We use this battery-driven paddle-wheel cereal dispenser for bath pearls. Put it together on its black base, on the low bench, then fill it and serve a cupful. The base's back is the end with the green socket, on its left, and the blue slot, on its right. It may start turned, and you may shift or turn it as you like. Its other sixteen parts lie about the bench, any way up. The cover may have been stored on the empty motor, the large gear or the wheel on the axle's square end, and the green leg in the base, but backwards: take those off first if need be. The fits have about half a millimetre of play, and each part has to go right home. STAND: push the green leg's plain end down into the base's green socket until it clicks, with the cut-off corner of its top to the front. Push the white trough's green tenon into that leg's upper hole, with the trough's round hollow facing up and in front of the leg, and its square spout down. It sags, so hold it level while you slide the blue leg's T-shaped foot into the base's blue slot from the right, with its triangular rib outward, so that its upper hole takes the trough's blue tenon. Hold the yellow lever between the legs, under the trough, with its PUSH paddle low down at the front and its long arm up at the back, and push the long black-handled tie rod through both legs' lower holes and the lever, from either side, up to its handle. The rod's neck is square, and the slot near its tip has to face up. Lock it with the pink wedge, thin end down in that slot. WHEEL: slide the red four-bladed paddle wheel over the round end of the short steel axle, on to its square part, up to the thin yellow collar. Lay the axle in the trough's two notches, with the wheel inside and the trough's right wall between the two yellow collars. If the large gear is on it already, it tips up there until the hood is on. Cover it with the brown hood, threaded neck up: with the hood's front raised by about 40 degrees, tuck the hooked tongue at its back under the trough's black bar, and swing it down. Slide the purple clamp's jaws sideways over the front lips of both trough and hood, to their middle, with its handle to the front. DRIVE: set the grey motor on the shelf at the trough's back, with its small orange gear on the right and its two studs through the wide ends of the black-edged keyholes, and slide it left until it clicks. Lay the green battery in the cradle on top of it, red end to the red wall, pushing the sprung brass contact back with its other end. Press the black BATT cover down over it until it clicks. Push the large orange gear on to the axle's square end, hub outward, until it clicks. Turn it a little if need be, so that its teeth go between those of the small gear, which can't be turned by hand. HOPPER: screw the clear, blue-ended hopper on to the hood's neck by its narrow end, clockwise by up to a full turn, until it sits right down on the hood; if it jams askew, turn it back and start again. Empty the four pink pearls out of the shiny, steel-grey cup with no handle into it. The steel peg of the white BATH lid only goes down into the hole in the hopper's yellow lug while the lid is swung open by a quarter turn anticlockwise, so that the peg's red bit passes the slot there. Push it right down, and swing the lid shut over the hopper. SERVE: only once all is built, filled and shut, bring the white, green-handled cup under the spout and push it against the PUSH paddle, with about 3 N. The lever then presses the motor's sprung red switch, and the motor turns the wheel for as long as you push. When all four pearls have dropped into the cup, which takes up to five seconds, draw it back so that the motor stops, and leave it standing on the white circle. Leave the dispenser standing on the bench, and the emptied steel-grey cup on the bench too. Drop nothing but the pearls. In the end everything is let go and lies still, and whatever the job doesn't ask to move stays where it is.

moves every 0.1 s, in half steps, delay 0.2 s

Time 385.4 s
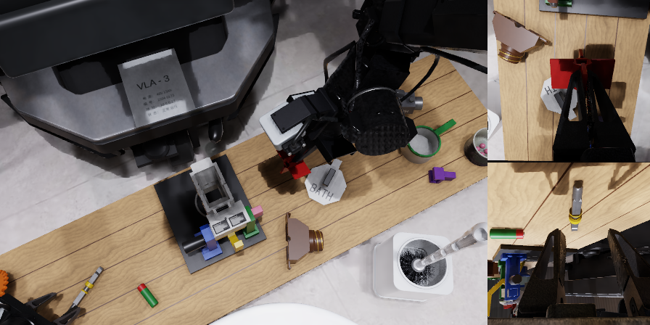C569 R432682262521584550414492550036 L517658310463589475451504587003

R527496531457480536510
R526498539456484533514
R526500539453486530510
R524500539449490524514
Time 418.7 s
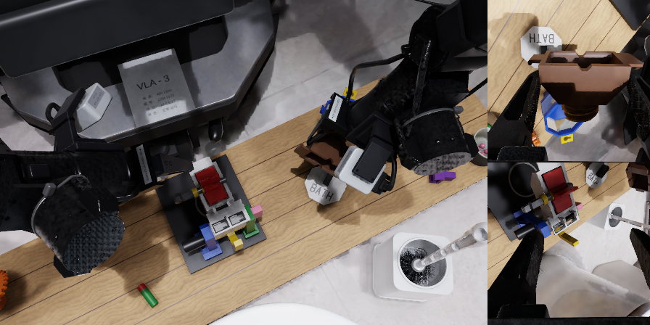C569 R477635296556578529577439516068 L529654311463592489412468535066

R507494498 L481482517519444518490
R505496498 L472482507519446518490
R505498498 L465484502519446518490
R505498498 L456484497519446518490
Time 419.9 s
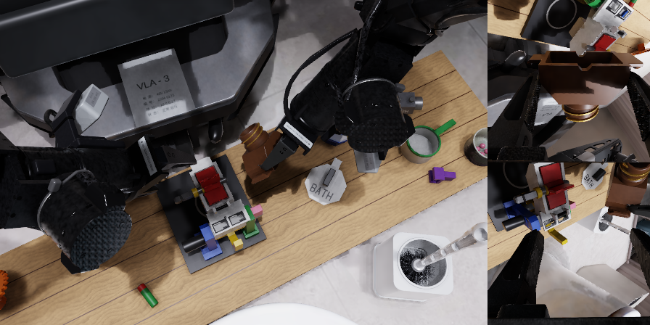C569 R478634296555578529574438527068 L507646308451584477464456418066

L413484464525454526490
L427486472518464521490
L445488480514474516490
L471492487507488509490
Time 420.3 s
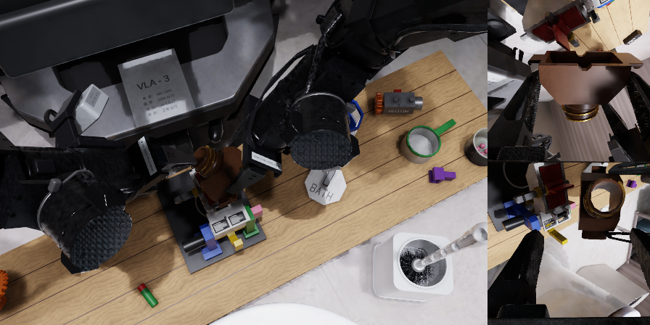C569 R478634296555578529574438527068 L492644301446580474502470405066

L487494495
L497496501
L497498503
L497498501
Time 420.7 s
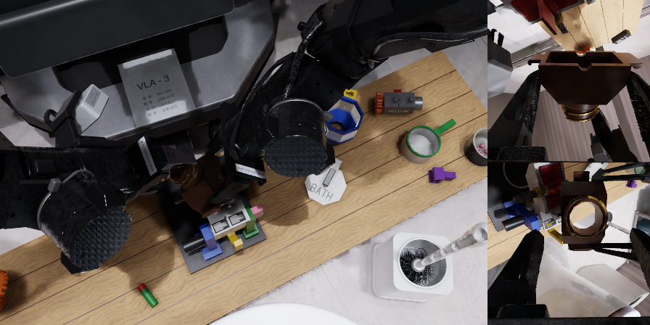C569 R478634296555578529574438527068 L488643298445579472512475404066

L497496503
hold
hold
hold
hold
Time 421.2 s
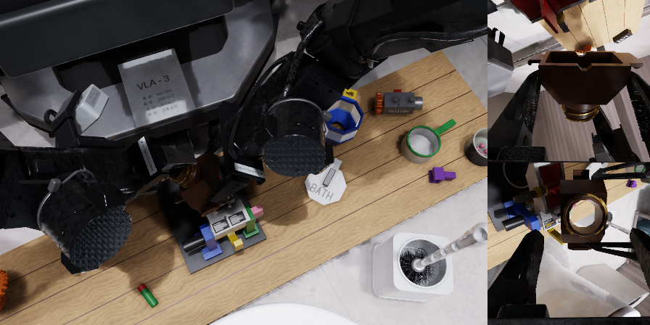C569 R478634296555578529574438527068 L487643298445579473512475404066

R513518505500500500492
R521534507500500500492
R523542513500500500494
R511528510
R511520506
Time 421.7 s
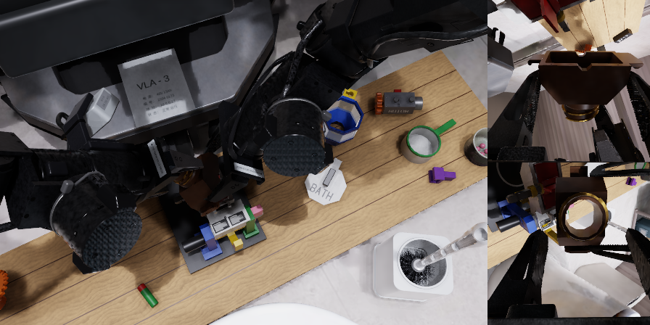C569 R481637296556578528573438527062 L487643298445579473512475404066

R512518507
R514518507
R510518512
R510514508
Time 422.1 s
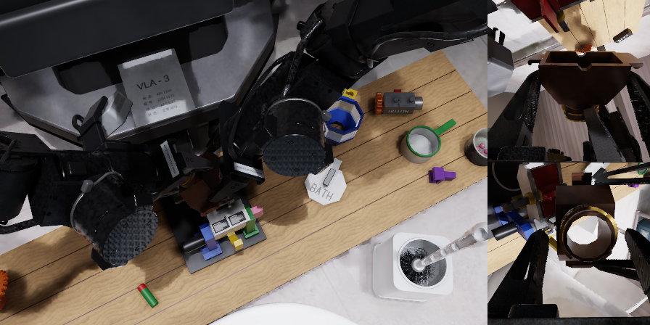C569 R483641297556578528573438527061 L487643298445579473512475404066

R509514505
R507514505
R507516505
R506512502
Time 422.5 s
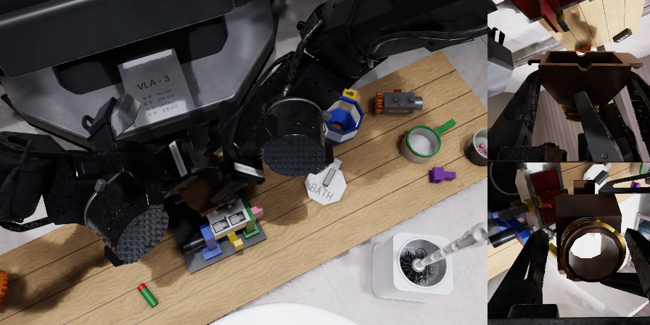C569 R485644298556578528573438527061 L487643298445579473512475404066

R502506501502500501460
R499502502500500500460
R500502500499500502460
R499502502500500500460
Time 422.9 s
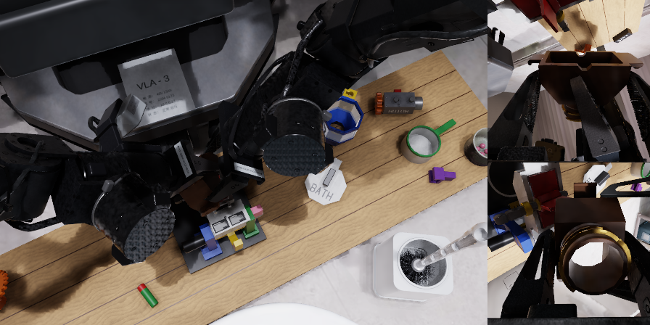C569 R486645299556578528573438527045 L487643298445579473512475404066

R499502502500500500460
R499502502500500500460
hold
hold
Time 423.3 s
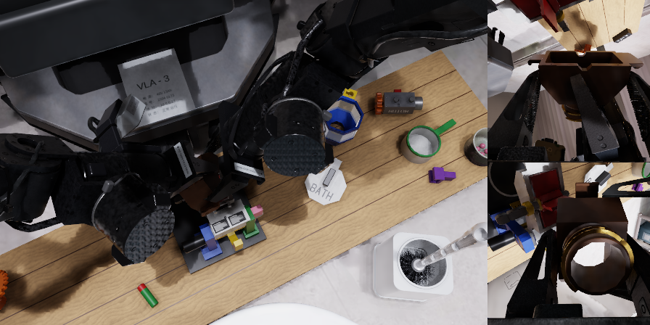C569 R486645299556578528574438527043 L487643298445579473512475404066

hold
hold
L500500500500500500514
L500500500500500500512
L500500500500500500511
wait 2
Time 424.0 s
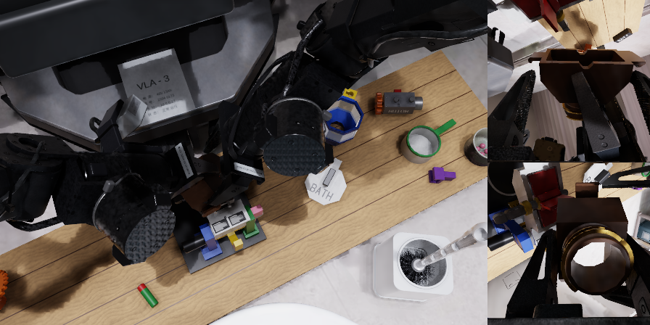C569 R486645298556578527573438527043 L487643298444579473512475404077

hold
L514482507
L529462515
L539448516
L541448515
L526470509
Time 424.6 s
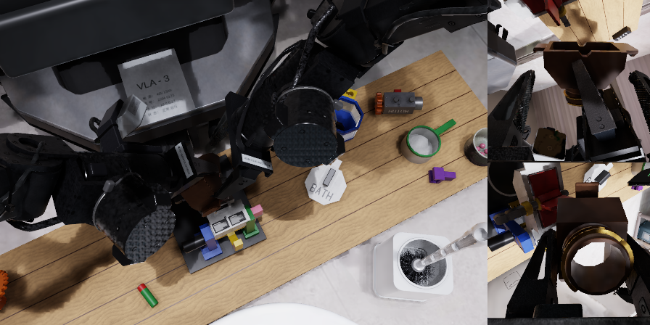C569 R486645299556578528573438527043 L490638300444579473512475404077

L513490505
L505504504
L505506504
L503506503
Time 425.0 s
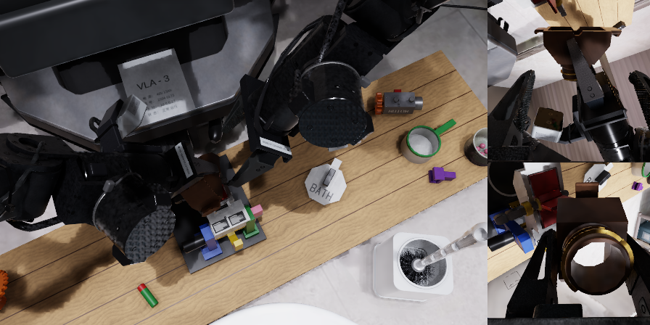C569 R486645299556578528573438527043 L494632301444578472512474404077

L504506501
L504504501
hold
hold
hold
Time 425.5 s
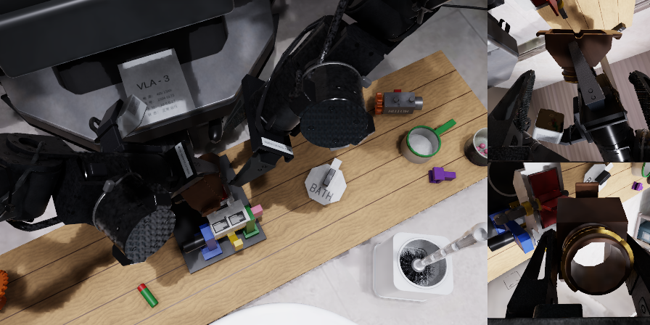C569 R486645299556578528573438527043 L494633301445578472512475404077

R502500501508512507490 L529512508508486503510
R504500501515524516490 L557522514517472506510
R504498499523534523490 L595538526524454509520
R508496501531542526490 L613540528526444511515
R508498501530546528490 L604540531523452506508
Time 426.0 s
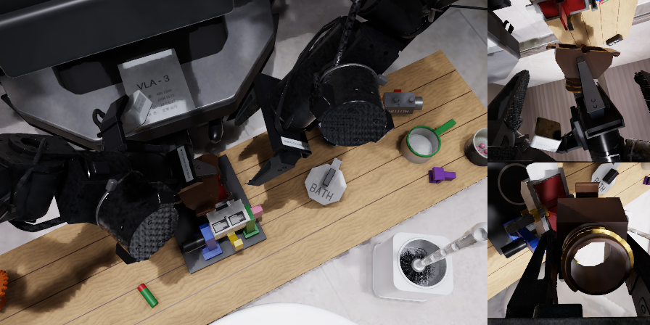C569 R485646299552581528581443513043 L501636304444578472525484404090

R508498503528546529490 L580532525518464504500
R507498505527548531490 L541516510508480503500
R508498503525548530490 L517510506504492499500
R508498501523548530490
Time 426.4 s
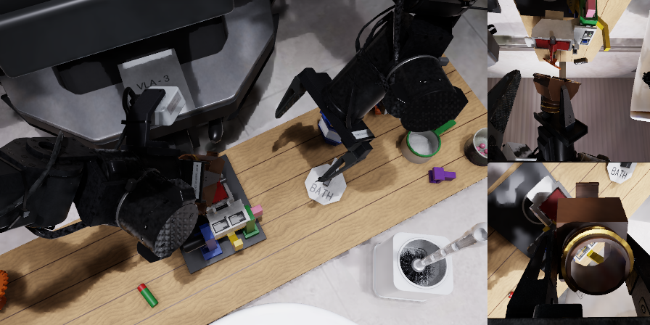C569 R485646300544585530589464472043 L518642309448579468552499414100

R506498502523548532490
R506498502521550531490
R508498503519550530490
R508498503516550531490
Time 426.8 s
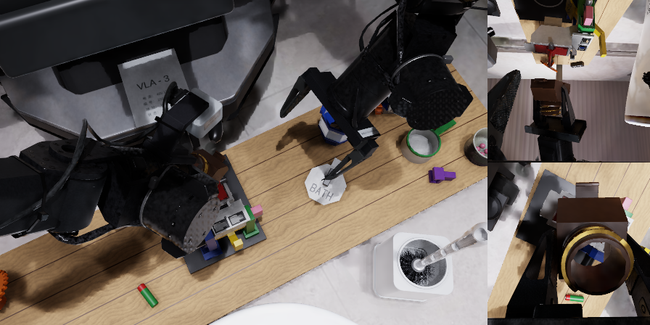C569 R485647300534589531577493437043 L519643309449580467553500415100

R508498503516552533490
R508498503514552533490
R508498503511552529490
R508498503508554531490
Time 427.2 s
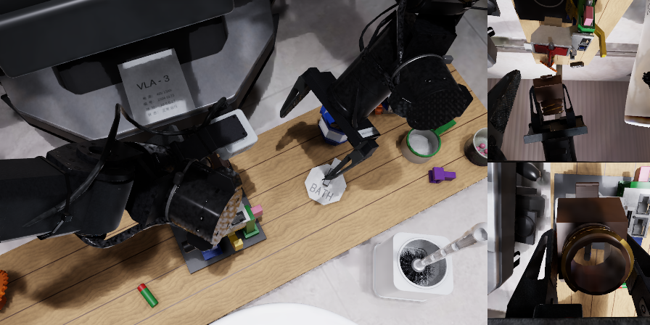C569 R485647301524592532546518413043 L519643309449580468553500415100

R507498505508554531490
R507498505506554530490
R506500502504554531490
R508498503502554530490
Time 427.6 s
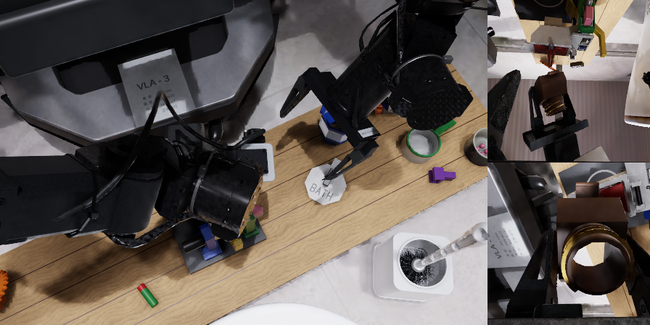C569 R485647301514594530502530405043 L519643309449580468553500415100

R508500503501554528490
R507498505497554526490
R505498504496556528490
R507498505494556528490
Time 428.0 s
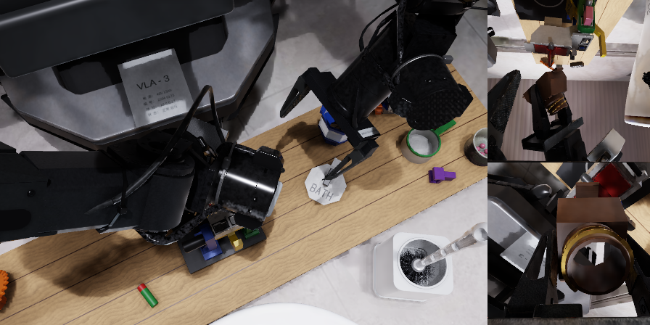C569 R485647302504596528457527414043 L519643309449580468553500416100

R508500503492556527490
R508502503491554524490
R507506505491554524490
R507520498495534515490
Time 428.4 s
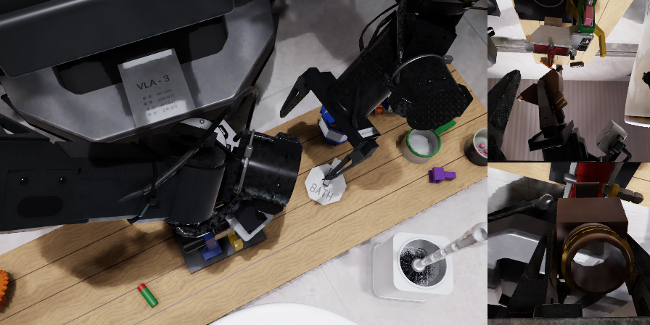C569 R486647302494597524421510439043 L519643309449580468553500416100

R506532494498510506490
R504526489
R505516487
R505506491
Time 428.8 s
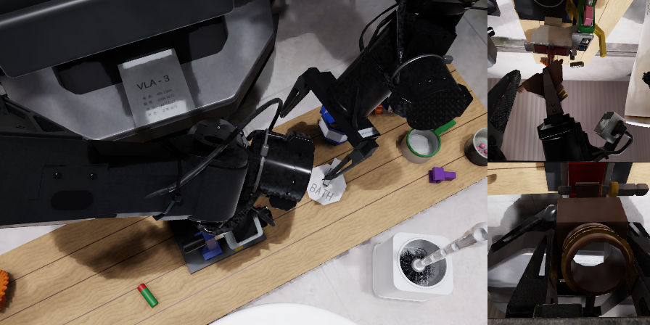C569 R486651303489597522410500456043 L519643309449580468553500416100

R505502493
R501502496
R501500496
hold
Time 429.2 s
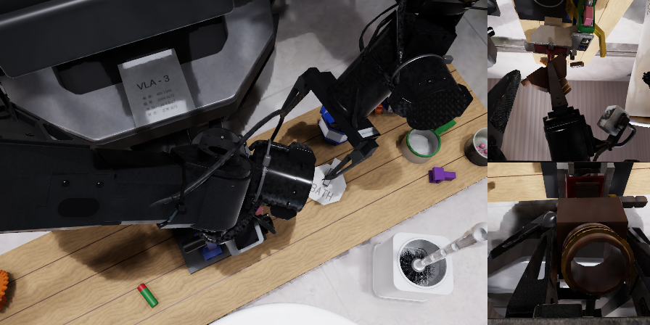C569 R487653301489597522410500456043 L519643309449580468553500416101

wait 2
R503500497
R504502495
R504502495
R503502497
hold
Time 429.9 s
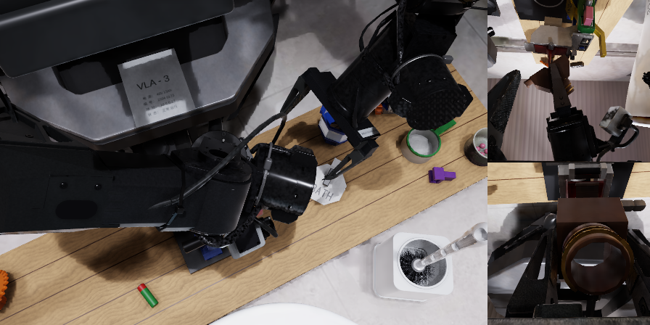C569 R487653300490597522410500456043 L519643309449580468553500416101

hold
hold
hold
R500500500
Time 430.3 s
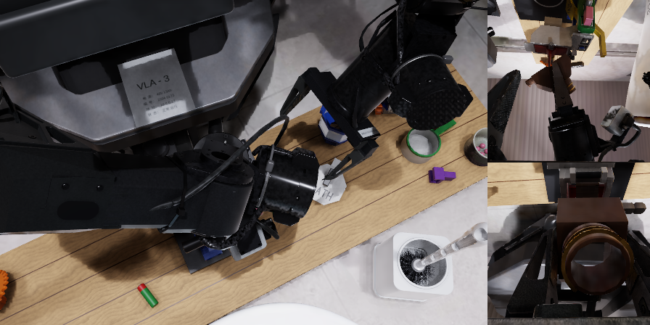C569 R488653300490597522410500456043 L519643309449580468553500416101

R500502500
R501504498
R501506498
R501506496
R503504497
R504504495
R502504494
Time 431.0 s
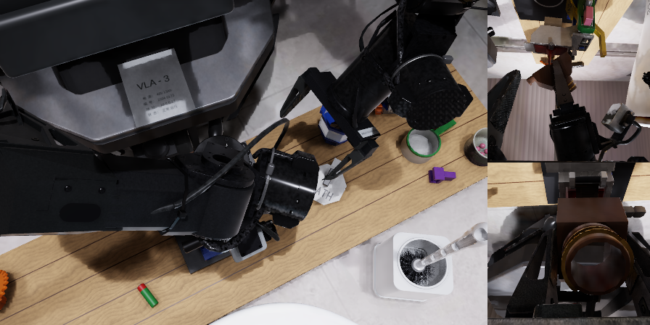C569 R488654299489597522410500456043 L519643309449580468553500416101

R503504492
R502504494
R501502496
hold
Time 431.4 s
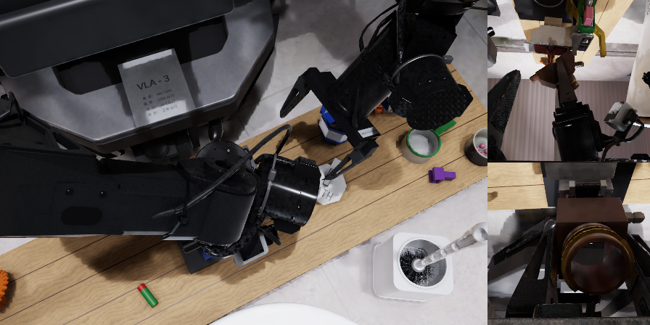C569 R488655298489597522410500456043 L519643309449580468553500416101

hold
hold
R501502503487498495490
R501504504476498489490
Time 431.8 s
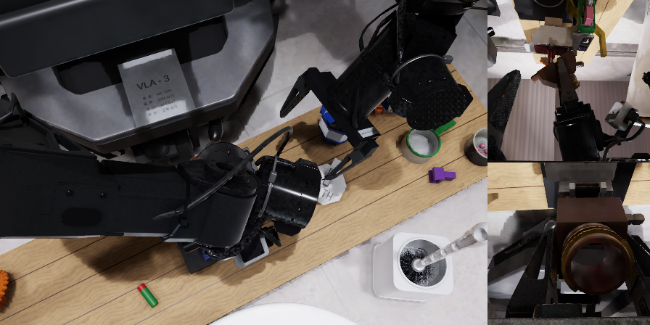C569 R488655298489597522410500456043 L519643309449580468553500416101

R497506509469498487490
R496506511469498485490
R496508511469500485490
R496508511469500485490
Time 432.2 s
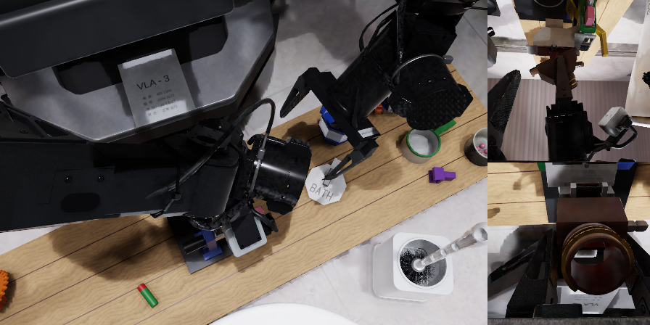C569 R489656298496600506411499455043 L519643309449580468553500416101

R496508511469500485490
R496508511469500485490
R493510512473500486490
R493510512477500487490
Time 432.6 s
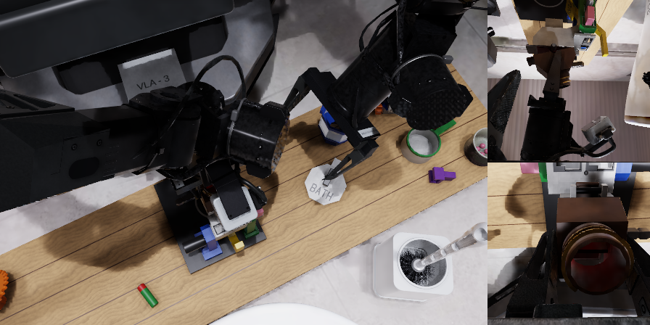C569 R488658299506598483411498455043 L519643309449580468553500416101

R494508511486500493490
R497508509482500491490
R498510506472500488490
R496510511482500491490
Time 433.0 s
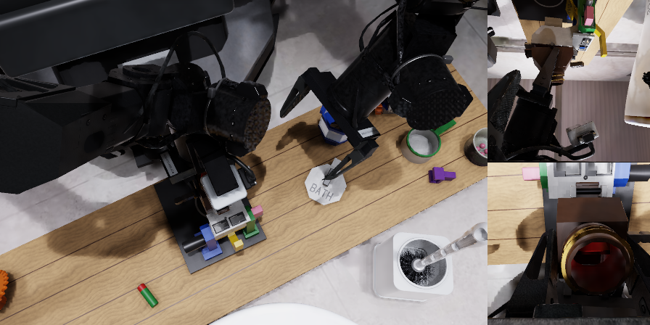C569 R488659299514594468410498456043 L519643309449580468553500416101

R495508509
R499504504
hold
hold
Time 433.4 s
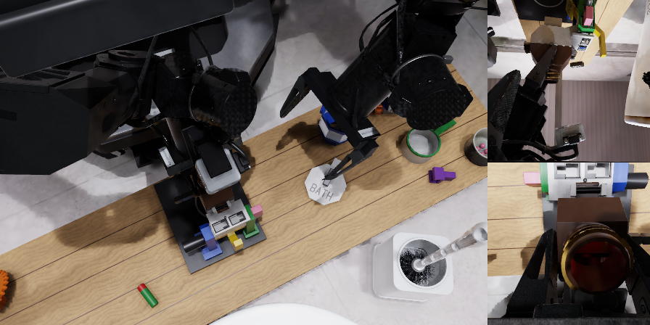C569 R488660300518589459410497456043 L519643309449580468553500416101

hold
hold
hold
hold
hold
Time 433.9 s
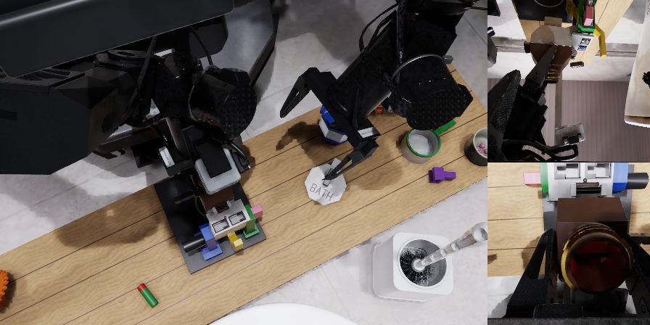C569 R488660300518589458410497456043 L519643309449580468553500416101

R500502500
hold
R500502500502500501514
R500502500502500501513
R500502500500498500512
R497498497
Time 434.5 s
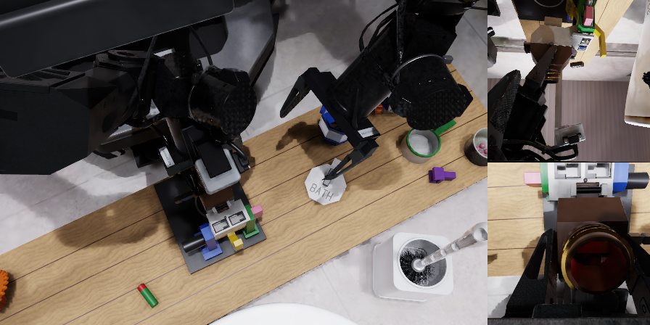C569 R488660300518589459410498456049 L519643309449580468553500416101

R497498497
R497496497
R499498497
R499478497
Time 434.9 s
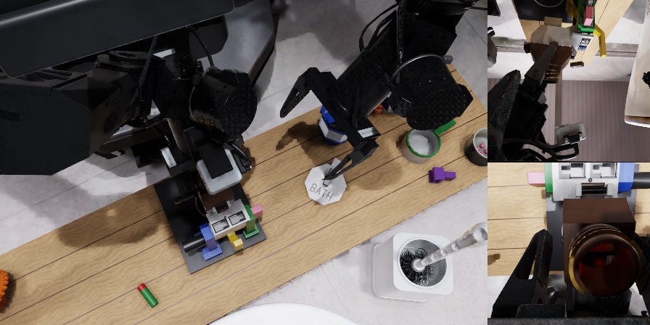C569 R488660300519589459411499455055 L519643309449580468553500416101

R499458497
R503430497
R510410497
R511438498
R511470498
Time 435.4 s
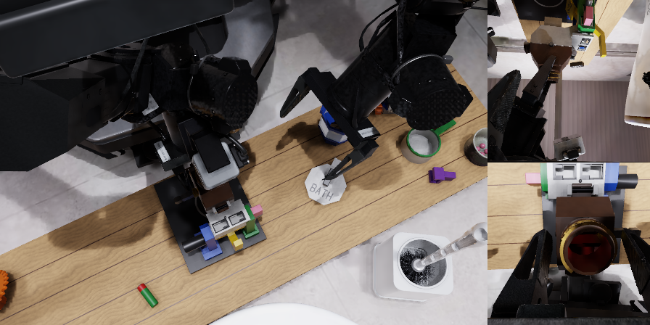C569 R487653300517590459411496455055 L519643309449580468553500416101

R505494498
hold
hold
hold
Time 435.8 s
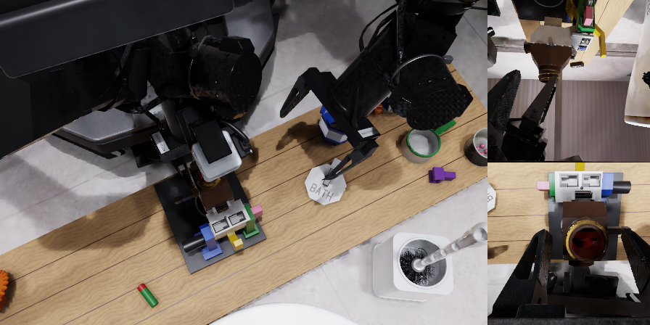C569 R488647300518590460411497454055 L519643309449580468553500416101

hold
R489500496512510496507 L510506502495514492500
R476500491526516492507 L521512501488528485500
R461498479538526490515 L533518501482540479500
R450496474545534488512 L542522500478546473500
R445498476548536492516 L546524502476550472493
R446498478548536492511 L544524501478552473493
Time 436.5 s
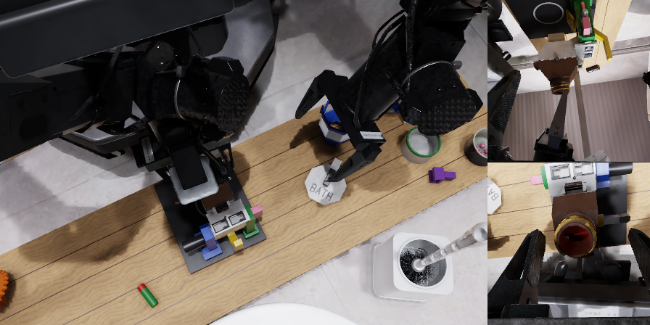C569 R484647299520595476406512469069 L523645309452582470532485406101

R449498477547538494516 L545524504480550474493
R447498477546540495511 L544524501480552474500
R449498477546540497515 L545524504480552474495
R450498480545540499510 L546524502482552474500
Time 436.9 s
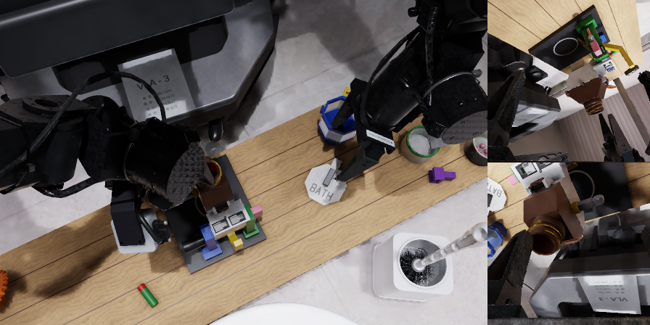C569 R475647296524597504403524502088 L532650310457586473489466407092

R450498480545542499506 L545524504484554475495
R452498481544542501500 L544526501483556477500
R452500481544542501500 L546526502485556477495
R454500481544544501500 L545526504487556478500
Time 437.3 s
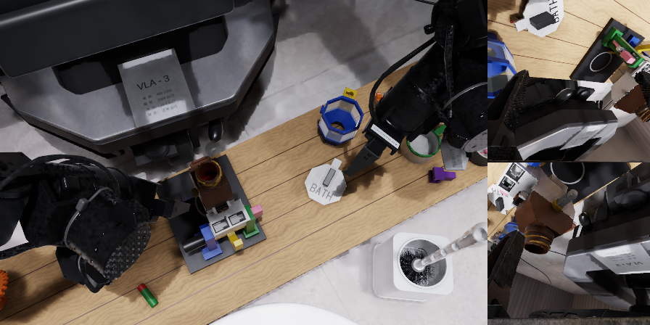C569 R467646293531591528409519537100 L540655311463590477447459426086

R457502484535536502500 L545524504487556478495
R466500488526526503500 L547524504487556478500
R481500495514512503500 L547524504488556479495
R492500497 L545524504490558480500
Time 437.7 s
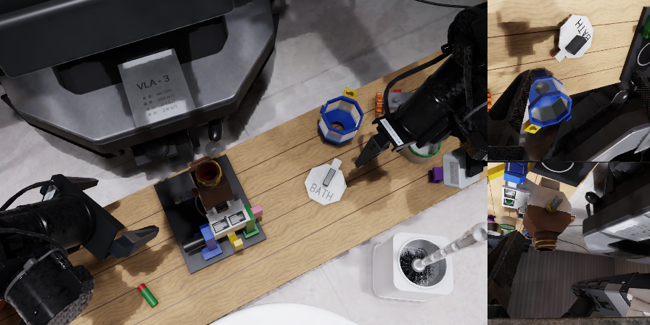C569 R459646290541581543422505563100 L549659311468593481416463461080

L546524502492558482495
L546526502491558484500
L548526502493560485495
L545526504493560483500
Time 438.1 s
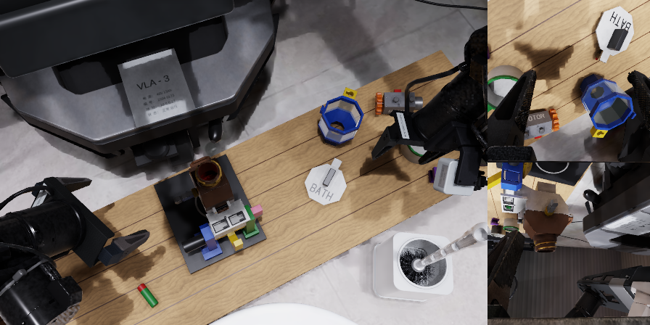C569 R458646289541580545425502566100 L557664312474595485403474504075

L548524502493560485500
L545524504494560487500
L547524504496560488500
L545524504496562488500
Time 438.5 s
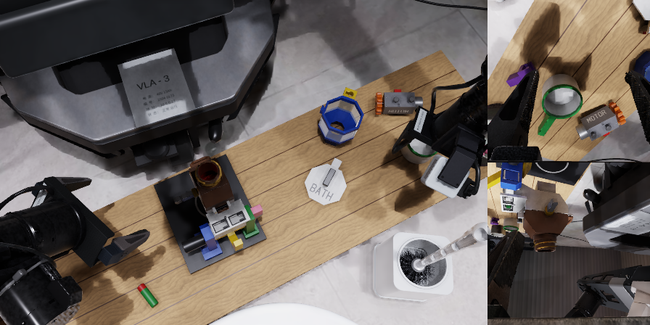C569 R458646289541579545425502566100 L566669313479597490413486548071

L547524504498562489500
L547526504497560490500
L546526502498560493500
L545526504498562493500
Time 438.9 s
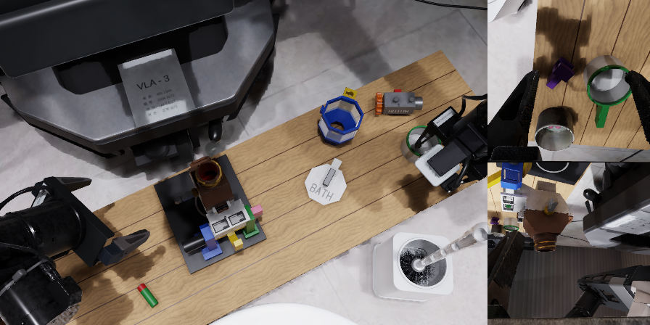C569 R458646289541579545425502566100 L575673314483598495444495582071

L548524502498562493500
L547524504501562492500
L535524502500544494500
L521524501499526497500
